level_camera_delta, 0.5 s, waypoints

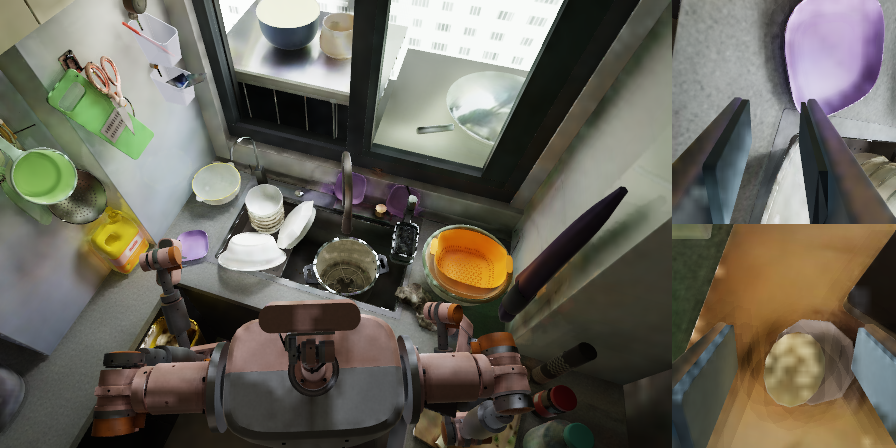R 469 1271 354, 63 75 -20, -31 0 -95, 51. L -513 1202 643, -4 88 47, -1 -47 88, 21. Camera 1507, 1 83 56, 100 -2 0

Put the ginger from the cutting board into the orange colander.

R499499503501500500499 L490501504506481498499
